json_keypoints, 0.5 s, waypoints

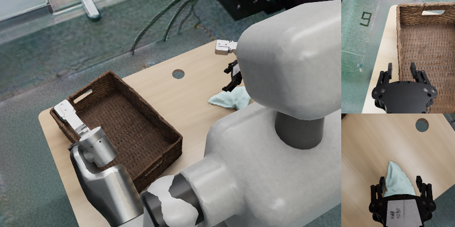R 438 -210 117, 33 39 -86, 81 -58 5, 70. L 413 324 160, 62 17 -77, 26 -97 0, 42. Camera -159 295 1100, 48 -23 -84, -45 -89 -2
{"right": {"points": [398.6, -257.4, 220.2, 402.0, -184.3, 115.0, 475.0, -236.4, 119.4]}, "left": {"points": [339.4, 304.5, 251.9, 421.4, 294.7, 159.5, 405.6, 354.3, 159.7]}}

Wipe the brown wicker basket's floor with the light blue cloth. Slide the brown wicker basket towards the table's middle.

{"right": {"points": [411.6, -250.0, 191.7, 390.1, -185.9, 82.8, 472.7, -221.2, 82.8]}, "left": {"points": [340.1, 304.9, 252.3, 422.1, 295.4, 159.9, 406.4, 354.9, 160.3]}}
